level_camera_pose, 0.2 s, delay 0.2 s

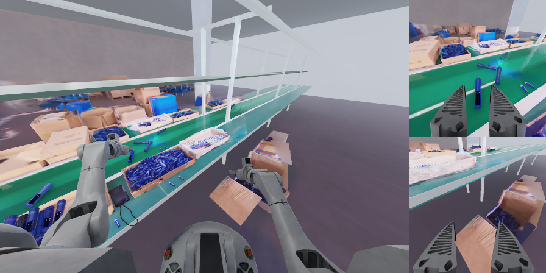R 245 651 623, -3 66 75, 100 2 2, 119. L -556 497 676, -30 56 77, 93 0 36, 74. Base. Camera 597, 0 50 87, 100 0 0
R561663406497566575600502502119 L361624419470556577593500536074 B500500500

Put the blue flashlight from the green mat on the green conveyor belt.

done
